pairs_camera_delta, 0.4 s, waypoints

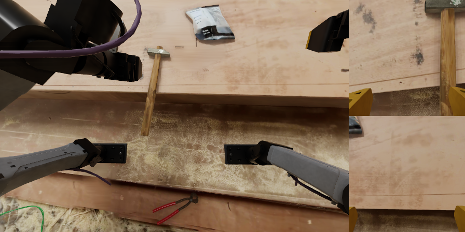R 360 -168 296, 3 -31 95, 100 0 -3, 93. L -150 -140 386, 6 -24 97, 99 13 -3, 70. Camera 616, -1 -17 -98

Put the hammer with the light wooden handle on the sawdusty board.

L: position x=+41 y=+2 z=+19 rotation rx=+0.5 ry=-0.3 rz=-1.6 grip=-6
